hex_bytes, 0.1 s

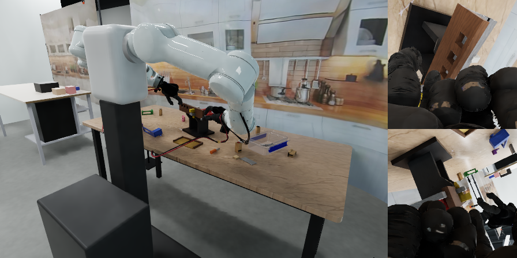R 59 317 1029, -84 45 30, -24 19 -95, 56, tips -24 -116 197, -23 -186 196, 6 -121 123, 17 -127 123, 27 -118 106. L -107 301 1269, 17 98 10, 99 -17 -1, 25, tips -4 119 196, -11 157 199, 3 115 136, 20 117 137, 34 114 113. Camera 485, 0 34 94, 100 0 0

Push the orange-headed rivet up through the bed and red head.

84382781276F87876F7D180F7F47FF80D8117FE8008008008008008008008008008447828197F57D9717C05800800800800800800800800800800800800800800800
